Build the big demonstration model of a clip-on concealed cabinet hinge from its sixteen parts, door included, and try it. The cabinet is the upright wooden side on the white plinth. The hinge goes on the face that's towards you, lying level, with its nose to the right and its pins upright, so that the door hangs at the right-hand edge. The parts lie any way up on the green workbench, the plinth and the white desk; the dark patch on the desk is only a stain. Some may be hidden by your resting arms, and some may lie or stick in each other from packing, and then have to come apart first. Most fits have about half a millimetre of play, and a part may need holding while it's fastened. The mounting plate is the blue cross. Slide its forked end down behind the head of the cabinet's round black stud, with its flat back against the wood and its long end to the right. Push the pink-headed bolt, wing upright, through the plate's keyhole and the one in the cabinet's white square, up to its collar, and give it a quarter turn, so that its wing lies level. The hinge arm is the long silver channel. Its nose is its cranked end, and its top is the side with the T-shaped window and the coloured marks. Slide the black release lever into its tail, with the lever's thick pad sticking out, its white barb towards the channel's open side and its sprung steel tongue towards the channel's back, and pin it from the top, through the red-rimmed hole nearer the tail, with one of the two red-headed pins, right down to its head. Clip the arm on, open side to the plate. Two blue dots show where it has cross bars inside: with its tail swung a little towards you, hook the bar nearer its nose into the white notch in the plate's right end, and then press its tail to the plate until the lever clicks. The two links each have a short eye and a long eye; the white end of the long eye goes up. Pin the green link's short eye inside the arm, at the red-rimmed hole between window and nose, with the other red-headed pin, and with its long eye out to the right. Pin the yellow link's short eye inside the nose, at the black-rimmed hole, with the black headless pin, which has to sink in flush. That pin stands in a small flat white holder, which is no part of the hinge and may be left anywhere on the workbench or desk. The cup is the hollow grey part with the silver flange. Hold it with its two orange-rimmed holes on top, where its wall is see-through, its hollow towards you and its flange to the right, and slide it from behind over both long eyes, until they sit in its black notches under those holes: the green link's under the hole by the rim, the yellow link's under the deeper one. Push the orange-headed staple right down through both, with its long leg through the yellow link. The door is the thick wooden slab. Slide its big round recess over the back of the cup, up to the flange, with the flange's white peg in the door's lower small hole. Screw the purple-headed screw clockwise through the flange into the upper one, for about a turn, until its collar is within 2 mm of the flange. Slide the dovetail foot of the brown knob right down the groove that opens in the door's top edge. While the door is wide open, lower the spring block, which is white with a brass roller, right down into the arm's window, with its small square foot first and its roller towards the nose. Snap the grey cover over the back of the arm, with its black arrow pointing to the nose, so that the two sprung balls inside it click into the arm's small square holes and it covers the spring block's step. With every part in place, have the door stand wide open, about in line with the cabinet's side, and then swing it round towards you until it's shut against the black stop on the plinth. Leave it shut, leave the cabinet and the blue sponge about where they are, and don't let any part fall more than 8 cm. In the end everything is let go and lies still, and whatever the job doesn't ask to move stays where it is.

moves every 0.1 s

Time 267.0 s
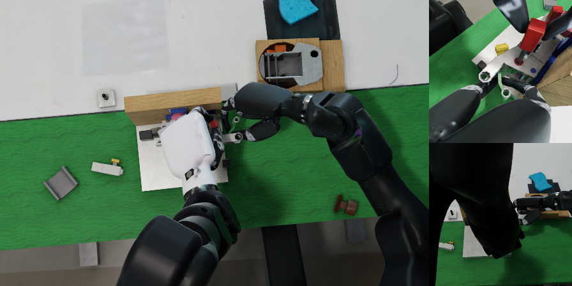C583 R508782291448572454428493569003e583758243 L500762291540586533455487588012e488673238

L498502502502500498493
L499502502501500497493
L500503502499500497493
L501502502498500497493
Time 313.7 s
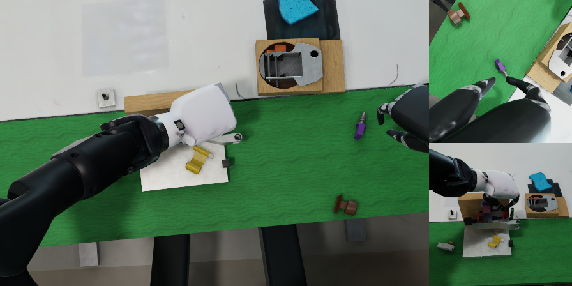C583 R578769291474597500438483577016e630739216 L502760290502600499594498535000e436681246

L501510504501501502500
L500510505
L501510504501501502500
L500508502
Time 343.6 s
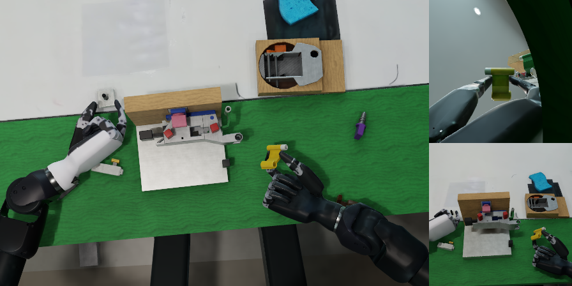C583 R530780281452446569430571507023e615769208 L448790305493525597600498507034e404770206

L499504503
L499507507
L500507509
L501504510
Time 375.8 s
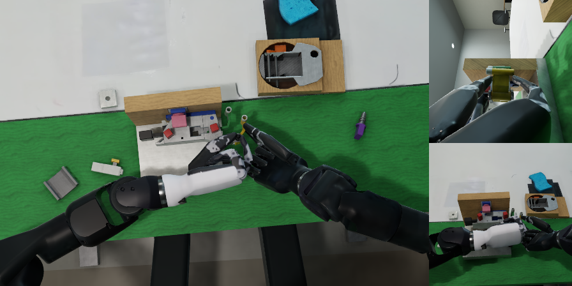C583 R517779293426500568500600500031e603753237 L512772287533525591594499466006e416759230

R500500500500500500505
hold
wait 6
R502500498
R504500496
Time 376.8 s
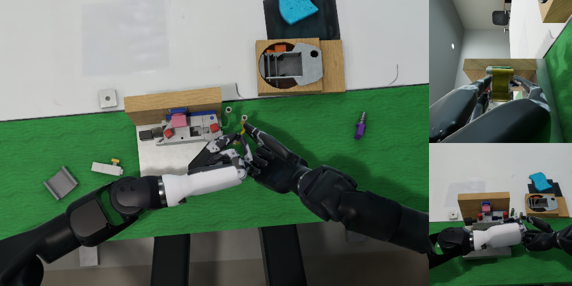C583 R517780293426500568500600500033e603753236 L512772287533525591594499466006e416759230

R504500496
R506500497
R508500497
R507501497
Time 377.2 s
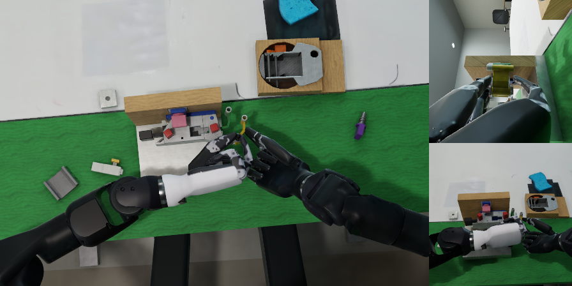C583 R518779291426500567500600500033e604753235 L512772287533525591594499466006e416759230

R507501497
R507500496
R506500497e504505494
R505500499e502505495
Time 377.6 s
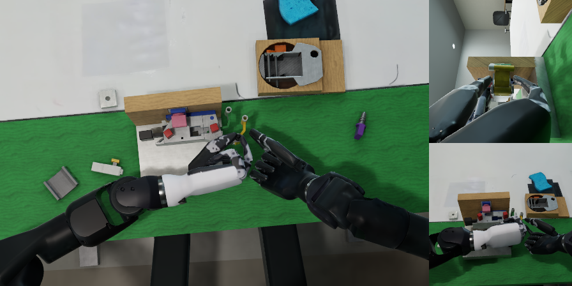C583 R520779291427499568500600501033e606754234 L512772287533525591594499466006e416759230

R502503499
R500503498
R500501499
R499501499
R499501499
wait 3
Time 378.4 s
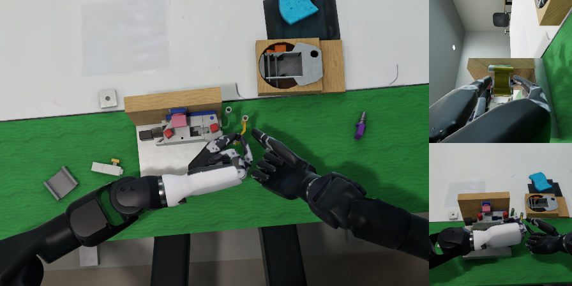C583 R521779291427500569500600500033e606754233 L512772287533525591594499466006e416759230

L499500500500500500518
L500500500500500500518
L500500500500500500511
hold
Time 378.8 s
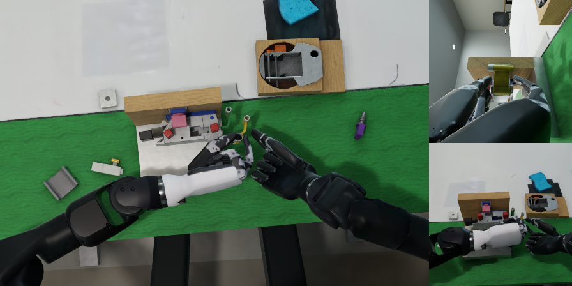C583 R521779290427500568500600500033e606754233 L512772287534525591594499466013e416759230

hold
hold
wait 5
L499499497
L498498494
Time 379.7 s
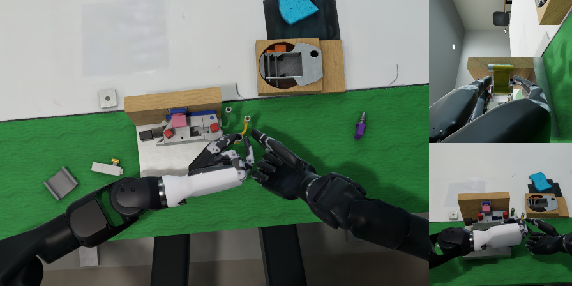C583 R521779290427500568500600500033e606754233 L513772286534525591594498465014e415759230

L497498494
L496500495
L496501494
L496501494
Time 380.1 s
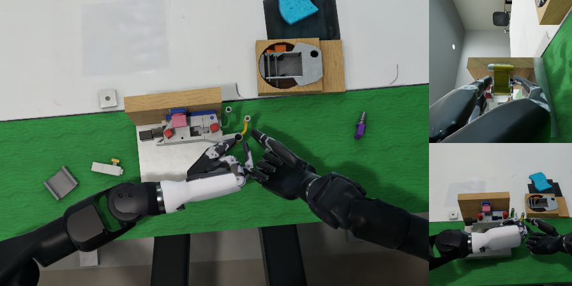C583 R521779290427500568500600500033e606754233 L512770284535524591594498465014e414759229

L497502497
L498502499
L498502500
L498502500
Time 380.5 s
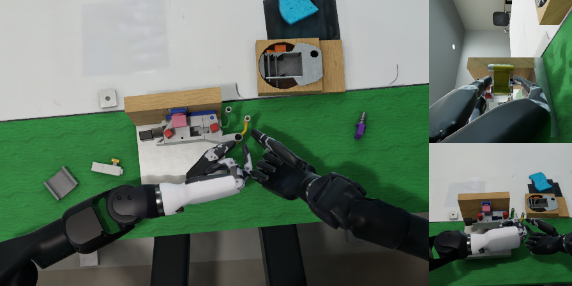C583 R521779290427500568500600500033e607754233 L512770283534525591594498465014e413759228

L499502501
L499502501
L499502501
L499502501
L499502501
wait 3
R513499502504501498500
R525498505507502496500
R536497509512503492500
R541496512515503490500
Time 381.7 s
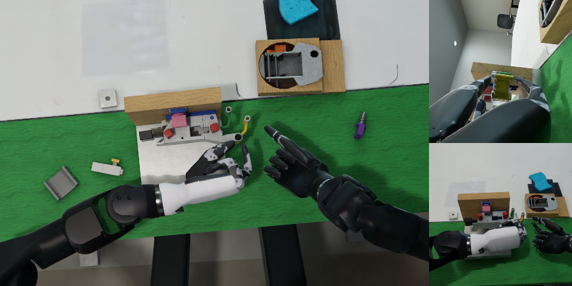C583 R528778293428496569507599513033e611753231 L511771283534525591594498465014e413759228

R529497508509503493500e515500486
R530496508509502492500e514501485
R532497508513501490500
R537498507514501488500
